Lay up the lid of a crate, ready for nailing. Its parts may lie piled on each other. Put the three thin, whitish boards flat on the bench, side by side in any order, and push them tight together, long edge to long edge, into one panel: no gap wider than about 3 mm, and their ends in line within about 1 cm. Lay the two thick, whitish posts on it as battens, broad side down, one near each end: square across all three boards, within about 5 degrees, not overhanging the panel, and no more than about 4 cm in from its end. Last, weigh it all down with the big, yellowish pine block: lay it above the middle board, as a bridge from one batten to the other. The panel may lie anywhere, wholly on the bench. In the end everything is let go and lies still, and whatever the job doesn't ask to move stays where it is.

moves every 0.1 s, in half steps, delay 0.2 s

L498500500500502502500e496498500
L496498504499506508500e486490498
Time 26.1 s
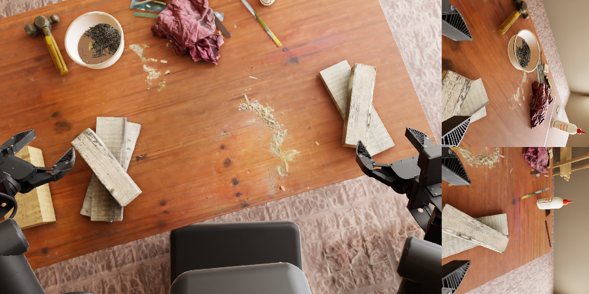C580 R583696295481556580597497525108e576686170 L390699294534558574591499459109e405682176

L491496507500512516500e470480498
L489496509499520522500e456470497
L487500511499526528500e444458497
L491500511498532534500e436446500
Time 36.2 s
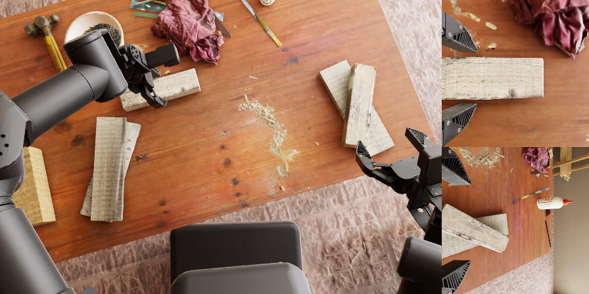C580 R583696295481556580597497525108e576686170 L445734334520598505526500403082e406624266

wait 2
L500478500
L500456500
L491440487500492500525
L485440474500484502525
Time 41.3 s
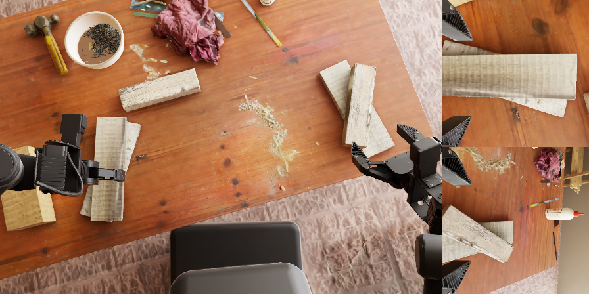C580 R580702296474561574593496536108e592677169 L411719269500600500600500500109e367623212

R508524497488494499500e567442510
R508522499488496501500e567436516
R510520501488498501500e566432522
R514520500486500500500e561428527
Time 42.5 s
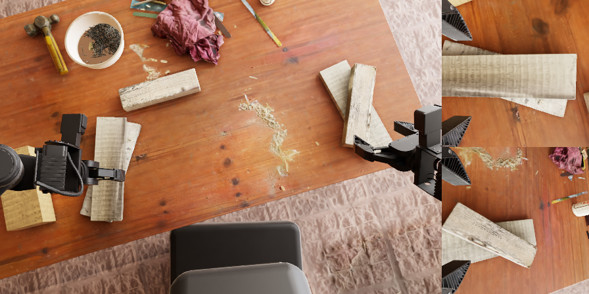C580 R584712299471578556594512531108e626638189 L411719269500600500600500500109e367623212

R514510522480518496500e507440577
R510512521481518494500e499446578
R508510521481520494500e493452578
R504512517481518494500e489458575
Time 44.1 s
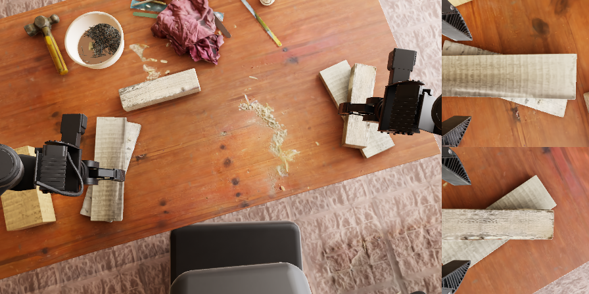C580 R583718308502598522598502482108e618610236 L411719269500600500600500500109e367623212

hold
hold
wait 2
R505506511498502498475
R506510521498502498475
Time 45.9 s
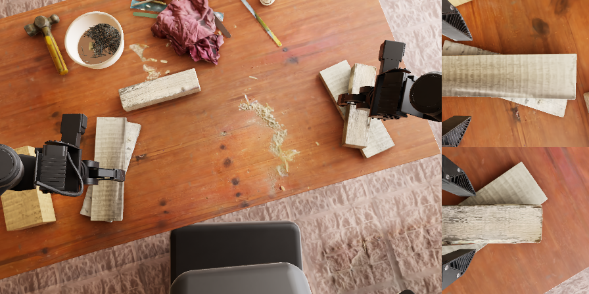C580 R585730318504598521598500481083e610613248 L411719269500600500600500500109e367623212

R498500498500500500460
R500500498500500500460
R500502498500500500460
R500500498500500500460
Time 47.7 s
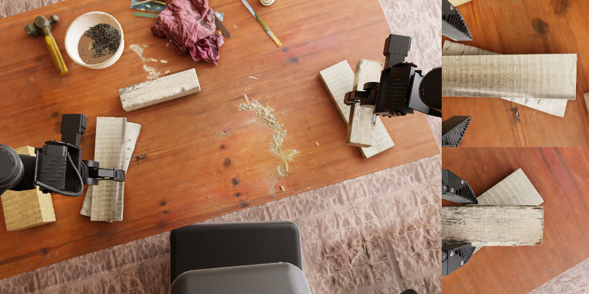C580 R585723318504598520598500480060e611610246 L411719269500600500600500500109e367623212

hold
R473502491500484500490
R446506480500470500490
R427508469498462502490
R427506471498462502490
R429506471500462500490
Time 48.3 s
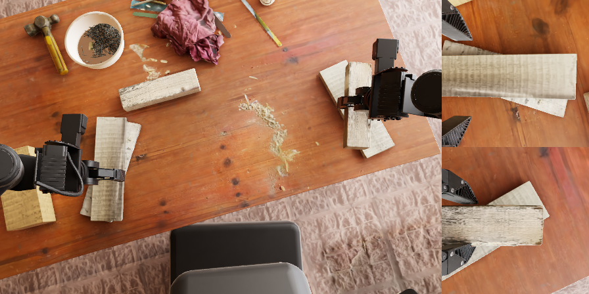C580 R579724316501598521600500494060e610610247 L411719269500600500600500500109e367623212

R427506471500462500490
R437506472498466500490
R446506478498472500490
R454514478500476500490
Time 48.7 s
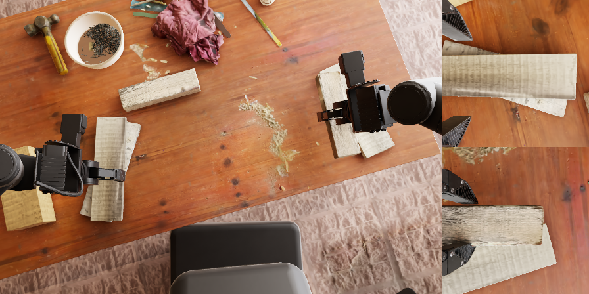C580 R565725311496598521598500520060e608609249 L411719269500600500600500500109e367623212

R458520479500478502490
R474516483498486502490
R487520490498492500490
R491524493
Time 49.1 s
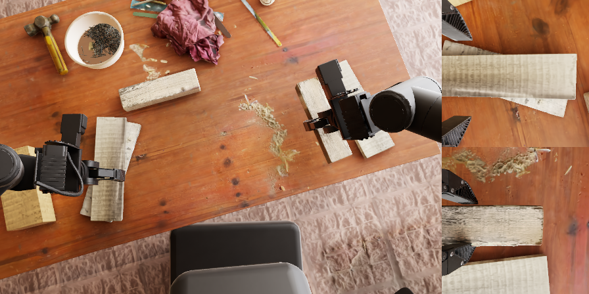C580 R557727308492598520594500535060e605609252 L411719269500600500600500500109e367623212

R493526493
R497522494498496500490
R498520496
R498518496
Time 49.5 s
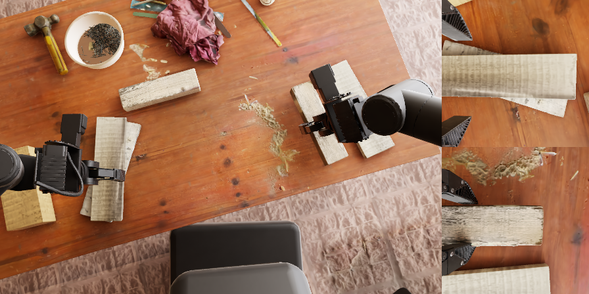C580 R554730307492598519592501538060e604611254 L411719269500600500600500500109e367623212

R499518494
R499518494
R501516494500498500490
R501510494
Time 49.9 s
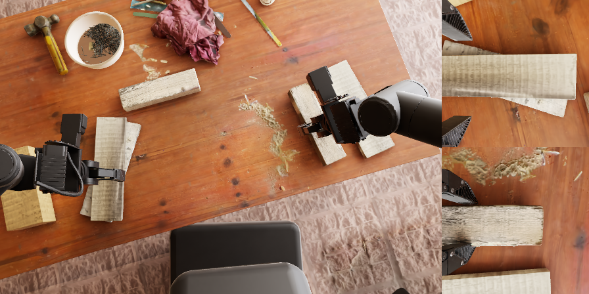C580 R554733307491598519592501539060e603612255 L411719269500600500600500500109e367623212

R501506494
R501506494
R503506494
R503504494
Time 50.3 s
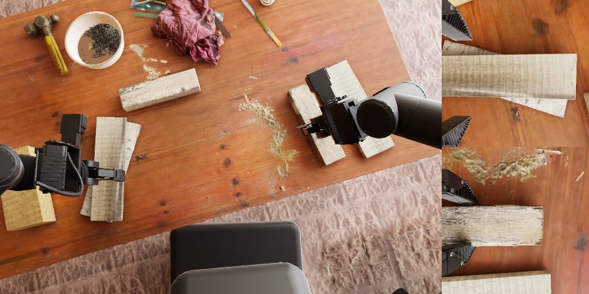C580 R554734307491598519592500540060e603613255 L411719269500600500600500500109e367623212

R500502496
hold
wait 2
R500502500500500500522
R500500500500500500522
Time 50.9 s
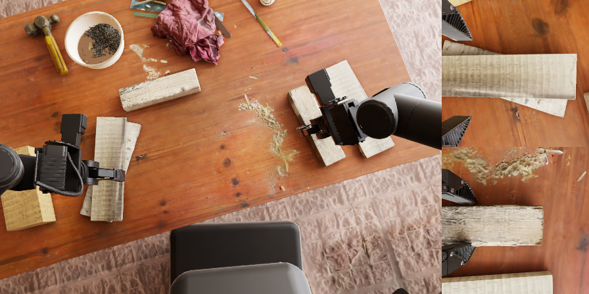C580 R554734306491598519592501540060e603613255 L411719269500600500600500500109e367623212

R500500500500500500519
R500500500500500500509
hold
hold
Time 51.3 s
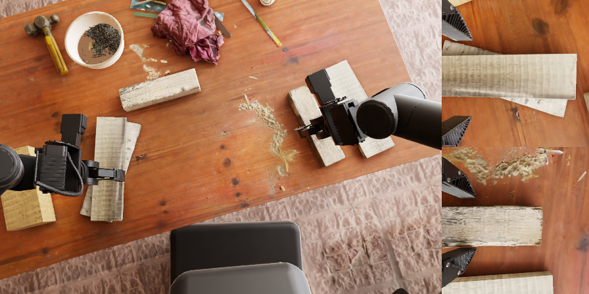C580 R554735306491598519592501540078e603613255 L411719269500600500600500500109e367623212

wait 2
R500488500
R500476500
R508452503498500498527
R513436506498500498527
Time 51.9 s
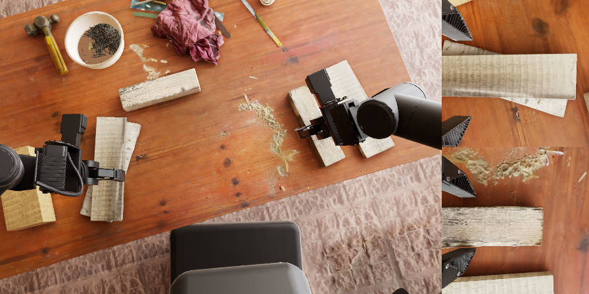C580 R554734306491598519592501540080e603612255 L411719269500600500600500500109e367623212

R536448516496500498521
R556468517492500497509
R575486517491500495500
R577494515491502495500
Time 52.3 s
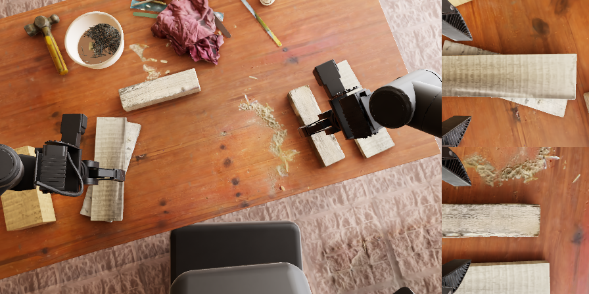C580 R558724306492599514591501540107e604607252 L411719269500600500600500500109e367623212

R567498514493502495500
R555500513493502495500
R549500510493500495500
R547500510495500495500
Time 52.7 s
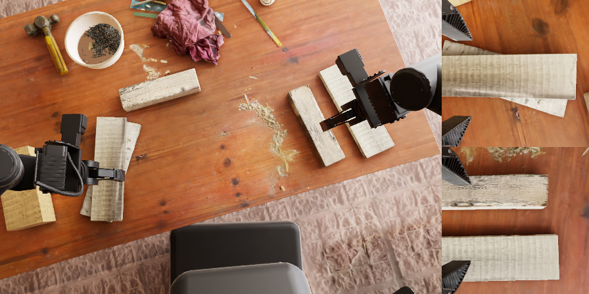C580 R571723308495599509592501540108e604605252 L411719269500600500600500500109e367623212

R532500504
R526500503496500498500
R526502503494500497500
R528502505
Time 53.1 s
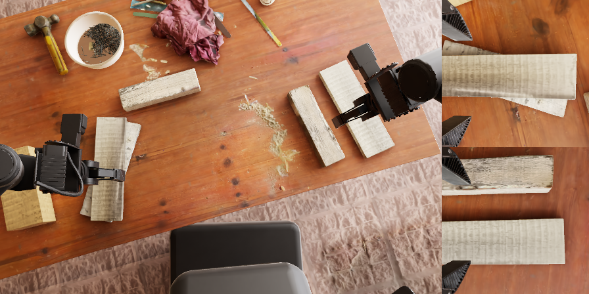C580 R579723309497600504592501540108e603605253 L411719269500600500600500500109e367623212

R522504503496500498500
R518502500
R516502502
R514502500498500498500
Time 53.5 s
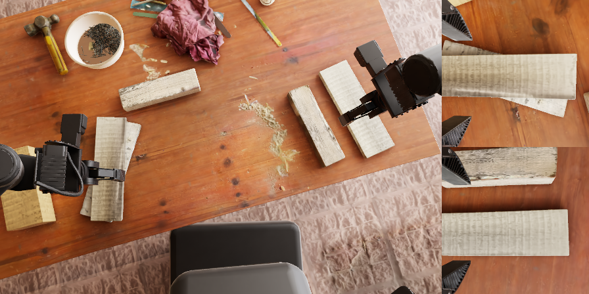C580 R584723310498600502592501540108e602605254 L411719269500600500600500500109e367623212

R516502500
R514502502496500498500
R510502501
R504502500
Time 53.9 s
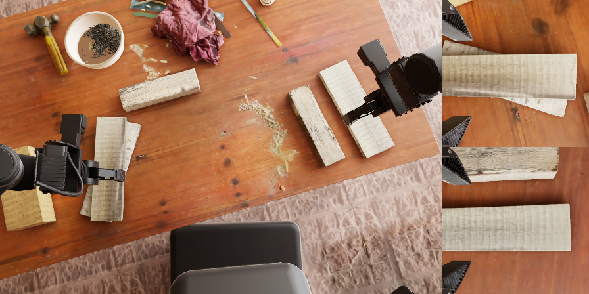C580 R586723310499600501592501540108e602605254 L411719269500600500600500500109e367623212

hold
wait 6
L498520518
L498538536
L496548534
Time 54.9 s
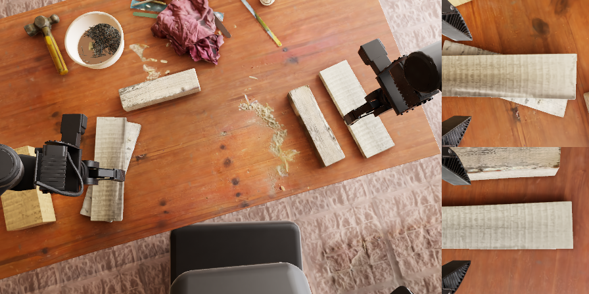C580 R587724310500600500592501540108e601605255 L411720270500600500600500500109e367623213

L495548524
L497544512
L497542506
L498534500
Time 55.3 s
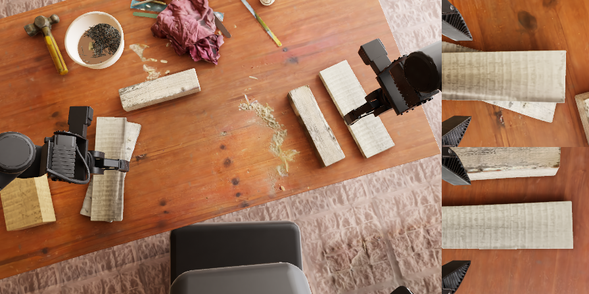C580 R587724310500600500592501540108e601605255 L410728276500600501600500500109e369623222

L498526498
L500514498498500500460
L500506498498500500460
L500504498498500500460
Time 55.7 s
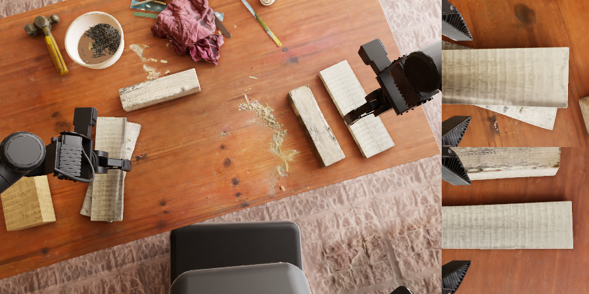C580 R587724310500600500592500540108e601605255 L410734277500600500600500500107e370623225

L500504498498500500460
L500502498498500500460
L498502496500500500460
L498502496500500500460
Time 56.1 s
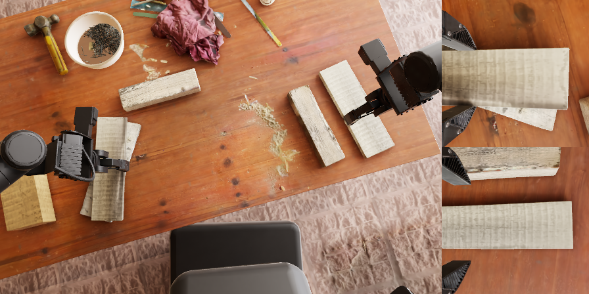C580 R587724310500600500592500540108e601605255 L410734277500600500600500500084e371623226

L500488498
L500472498
L500456502
L501446508
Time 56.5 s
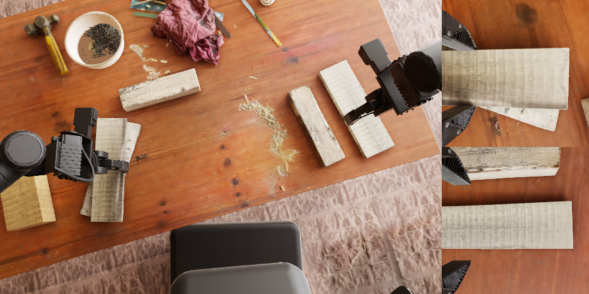C580 R587724310500600500592500540108e601605255 L410734276500600499600500500084e370623225

L503462512
L503482512
L501494506
L501494506
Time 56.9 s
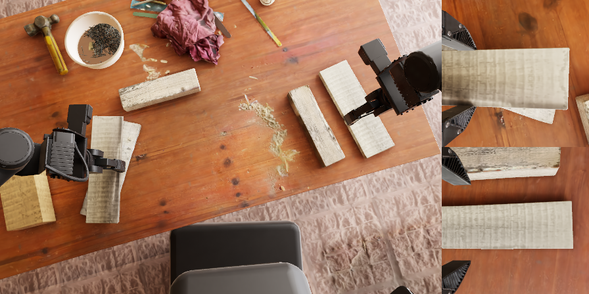C580 R587724310500600500592500540108e601605255 L410726276500600499600500500084e369622222

L501494506
L501494506
L502496504
hold
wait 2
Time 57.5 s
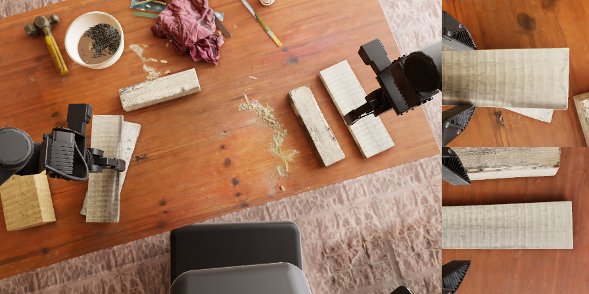C580 R587724310500600500592500540108e601605255 L410726276500600499600500500084e370622223

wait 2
L520500502500496500490
L542502505500494500490
L562506503498494500490
L568508502498492500490
L572508502498492500490
L572510500498492500490
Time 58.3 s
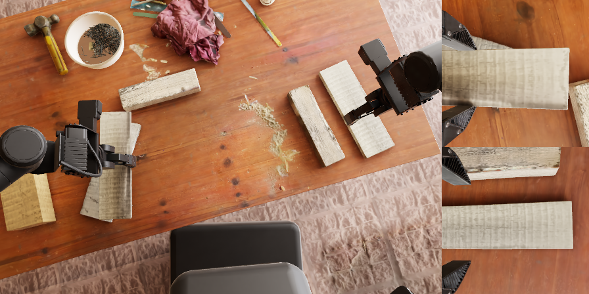C580 R587724310500600500592500540108e601605255 L419725279500600500600500505084e371621227

L572510500498492500490
L572508500498492500490
L572508504500492500490
L574506505500492500490
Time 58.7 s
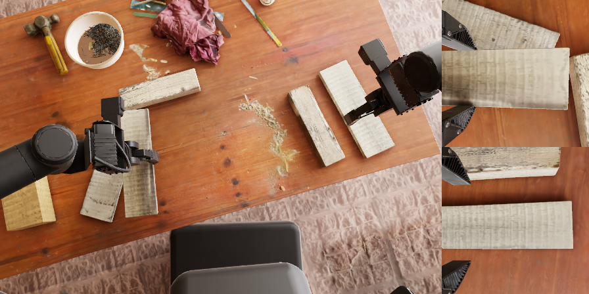C580 R587724310500600500592500540108e601605255 L434726280500600500599500512084e376622236

L574508503498492500490
L574508505498494500490
L562508503500494500490
L554506504500494500490
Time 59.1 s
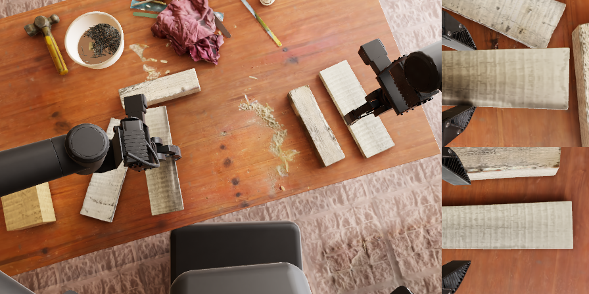C580 R587724310500600500592500540108e601605255 L448727282501600500598500519084e382622246

L548512502500494500490
L542516503
L524514499498498500490
L514518502e509528505
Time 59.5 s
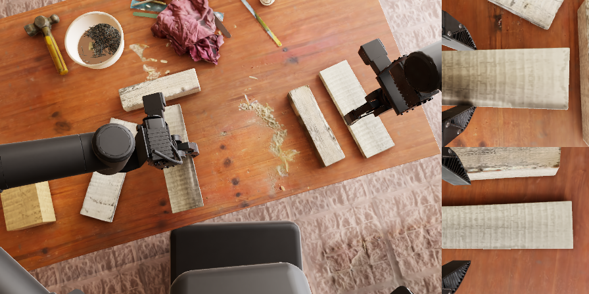C580 R587724310500600500592500540108e601605255 L459729283500600500597499523084e389624253

L510524503e506530501
L506528497500498500490
L504522498
L504518500
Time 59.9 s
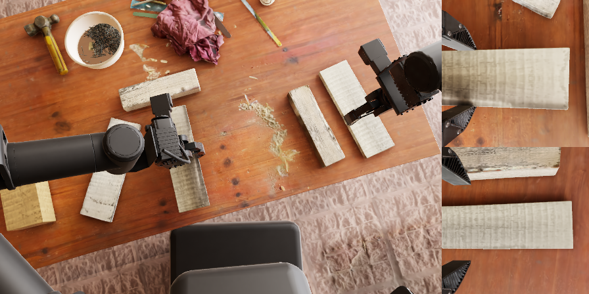C580 R587724310500600500592500540108e601605255 L462732283501600500597500524084e391628255

L504516498
L502516498
L502514498
L500514500e502520498
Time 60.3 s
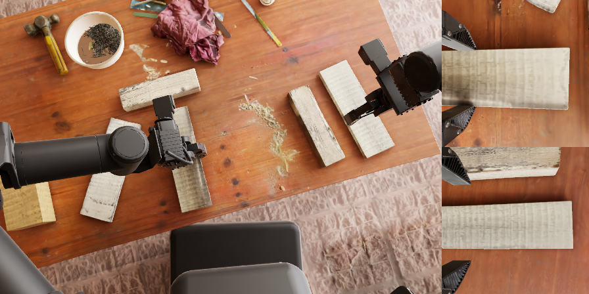C580 R587724310500600500592500540108e601605255 L463735283501600500597499524084e392630256

L502514500e500520496
L500510498
L500504498
hold
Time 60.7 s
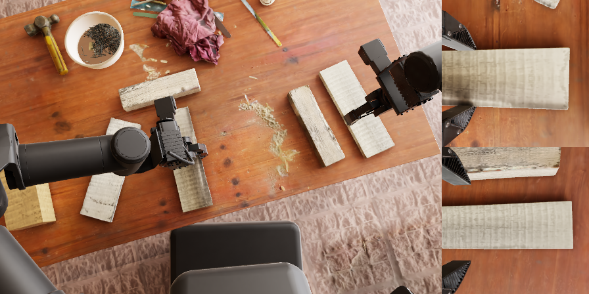C580 R587724310500600500592500540108e601605255 L463737283501600500597499525084e393632256

hold
L500502500500498500514
L500502500500498500512
L500502498500500500510
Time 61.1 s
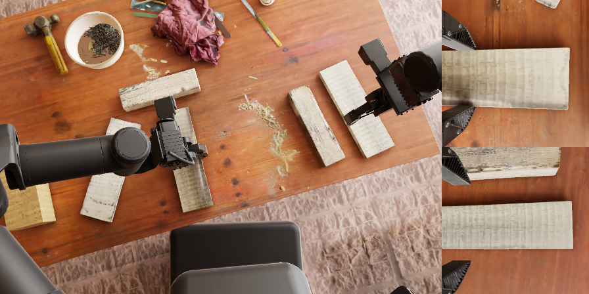C580 R587724310500600500592500540108e601605255 L463737283501600500597499525084e393633256

L498502498498500500505
hold
hold
hold
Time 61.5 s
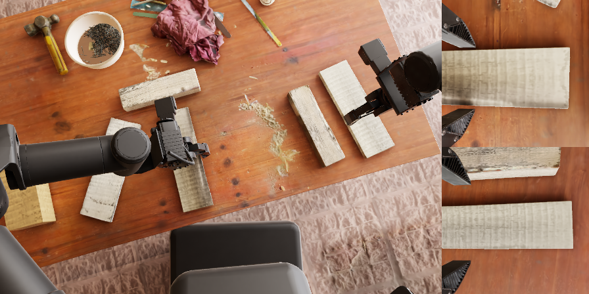C580 R587724310500600500592500540108e601605255 L464737283501600500597499525094e393633256

hold
L500488500
L500474500
L488454499502504500514
L476442497502508500514
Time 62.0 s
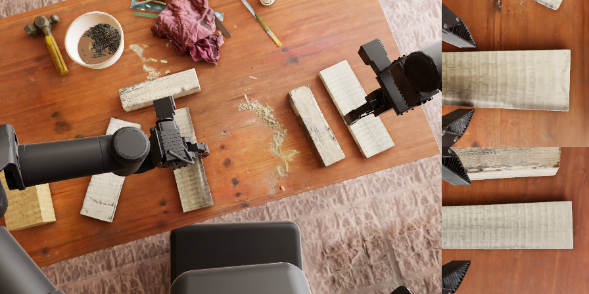C580 R587724310500600500592500540108e601605255 L463736283501600499597500526094e392632255

L455458491502514500511
L441476489502518500505
L432490482500518500500
L431492484500518500500
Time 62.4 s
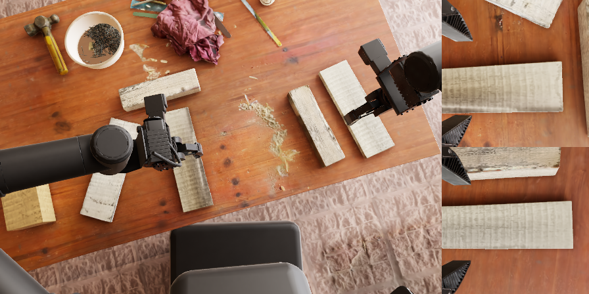C580 R587724310500600500592500540108e601605255 L456728281500600500598500518108e386627250

L431492484500516500500
L431492484500516500500
L429494486500518500500
L429494486500518500500
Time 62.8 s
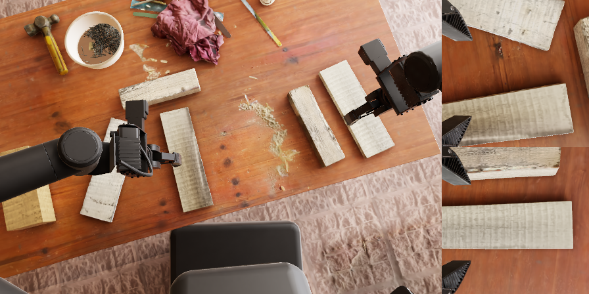C580 R587724310500600500592500540108e601605255 L443726277500600499600500505108e378624240

L429494486500516500500
L431492486502516500500
L439494487502514500500
L449494488500512500500
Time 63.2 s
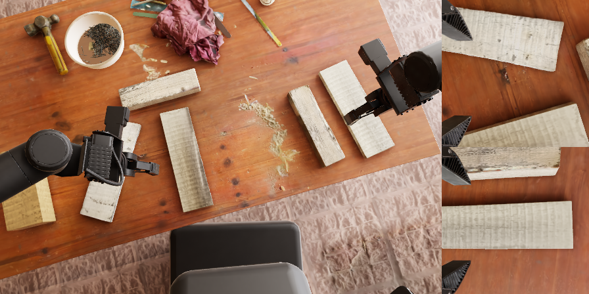C580 R587724310500600500592500540108e601605255 L430725274501600499600499493108e373623231

L453494490500512500500
L457494493500510500500
L472496499500506500500
L478496499502506500500
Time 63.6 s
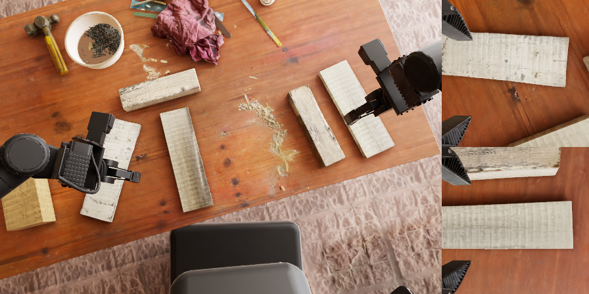C580 R587724310500600500592500540108e601605255 L418725270501600499598499482108e370623223

L478496497502506500500
L478494497500506500500
L482494500
L484496502502504500500
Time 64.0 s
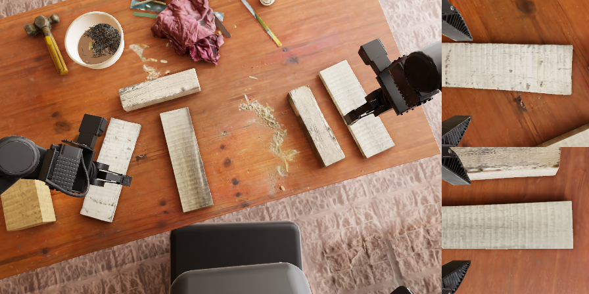C580 R587724310500600500592500540108e601605255 L413724269500600499598499478108e369623220

L488498501
L490496499
L492496499500504500500
L492496501
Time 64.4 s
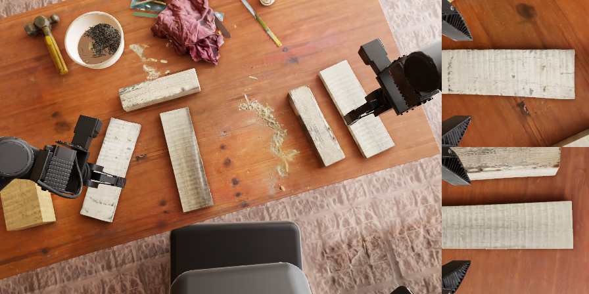C580 R587724310500600500592500540108e601605255 L410724269500600499597500476108e368623218

L490496503
L494498503
L498498502
hold
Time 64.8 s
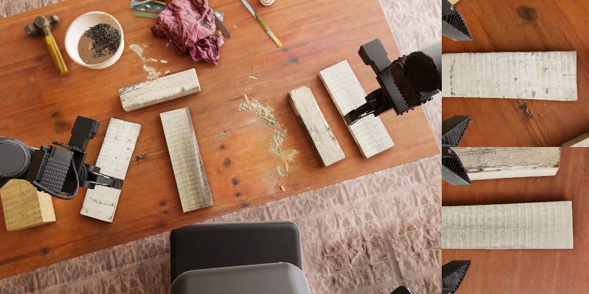C580 R587724310500600500592500540108e601605255 L409724268500600499597500474108e368622218

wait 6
L503520523
L509540543
L506550535
L504550519
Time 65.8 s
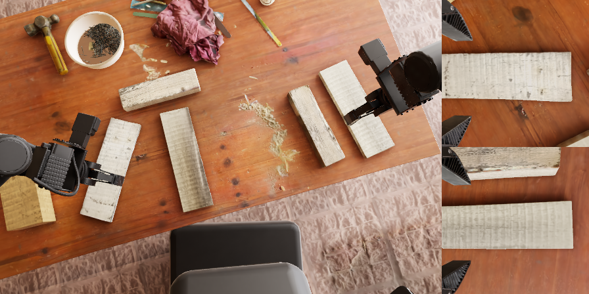C580 R587724310500600500592500540108e601605255 L409724271501600500597499474108e368622219

L501546508
L500544504
L498536498
L499528494
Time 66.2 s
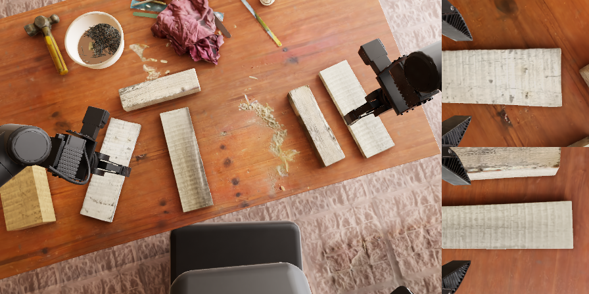C580 R587724310500600500592500540108e601605255 L410734277500600500597500474108e372624228

L498516496500500500460
L498508496500500500460
L498504496500500500460
L500504496500500500460
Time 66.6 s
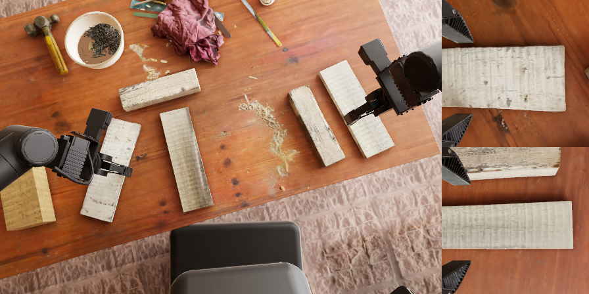C580 R587724310500600500592500540108e601605255 L410738277500600500596500474104e372625230

L500504496498500500460
L500502496498500500460
L500488496
L500472496
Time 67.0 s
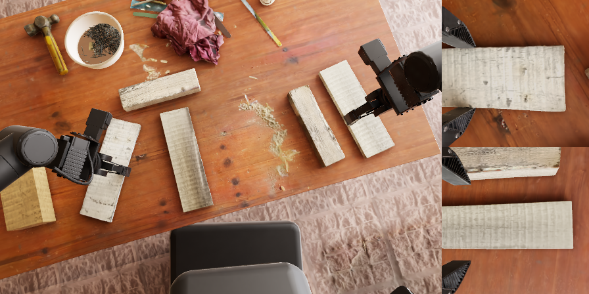C580 R587724310500600500592500540108e601605255 L410738277500600500596500474090e372625229

L500456502
L501448508
L501466508
L499486508
